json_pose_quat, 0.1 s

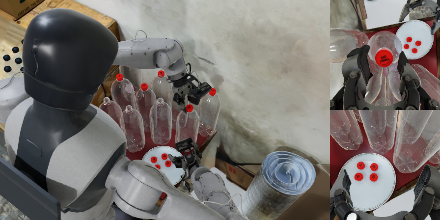R 334 -181 172, 48 78 -41, 85 -53 -1, 111. L 446 -144 330, -10 -49 -87, -98 21 0, 43. Camera -210 -459 1356, 47 31 -82, 55 -83 0
{"right": {"position": [0.334, -0.181, 0.172], "rotation": [0.268, -0.734, -0.405, -0.474], "gripper": 0.111}, "left": {"position": [0.446, -0.144, 0.330], "rotation": [0.200, 0.606, -0.752, 0.162], "gripper": 0.043}}

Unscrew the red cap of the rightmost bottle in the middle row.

{"right": {"position": [0.358, -0.188, 0.201], "rotation": [0.286, -0.707, -0.407, -0.502], "gripper": 0.112}, "left": {"position": [0.446, -0.143, 0.330], "rotation": [0.200, 0.608, -0.751, 0.163]}}
